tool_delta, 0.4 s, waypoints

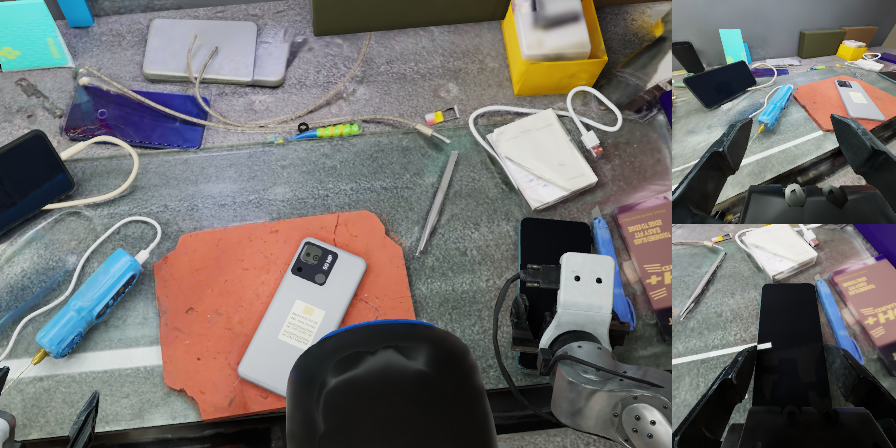R 228 864 318, 8 69 72, 99 0 -11, 72. L -259 785 206, 27 27 93, 96 -1 -28, 82. Camera 882, 0 90 43, 100 0 0

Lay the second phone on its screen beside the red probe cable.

R535491464507501501459 L500500500500500500500
